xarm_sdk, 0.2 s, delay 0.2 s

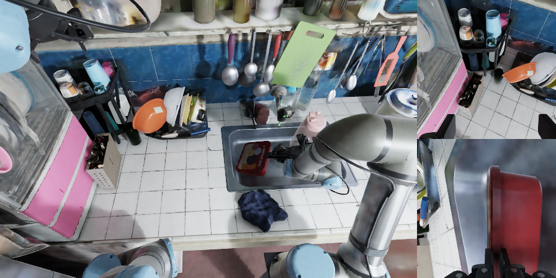R 506 -325 34, 35 77 -53, -22 -48 -85, 10. L 348 284 692, 52 25 -82, 43 -90 0, 88. Camera -105 -18 934, 63 -1 -77, -4 -100 -2
right.set_servo_cartesian([505.7, -324.8, 33.6, -122.1, 0.2, -24.3])
right.set_gripper_position(99)
left.set_servo_cartesian([348.3, 284.1, 692.1, -179.8, -35.0, 25.1])
left.set_gripper_position(850)

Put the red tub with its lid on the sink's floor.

right.set_servo_cartesian([495.8, -352.1, 4.0, -122.1, 0.1, -24.1])
right.set_gripper_position(0)
left.set_servo_cartesian([348.4, 284.2, 692.0, -179.8, -35.1, 25.2])
